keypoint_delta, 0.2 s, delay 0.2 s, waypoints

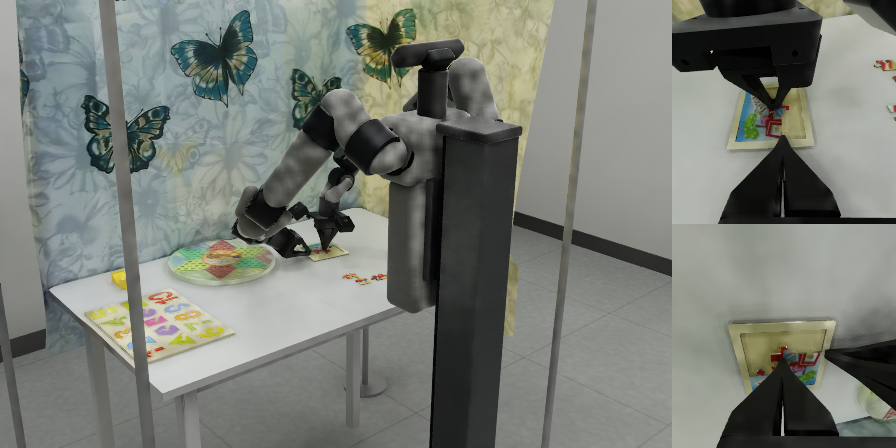R -32 801 2021, -11 99 -6, -86 -13 -50, 0. L -78 802 1982, 72 55 42, 46 6 -88, 0. Camera 818, 0 34 94, 100 0 0

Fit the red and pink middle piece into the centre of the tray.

R490502498500500500500500500 L501517489500505493499507493
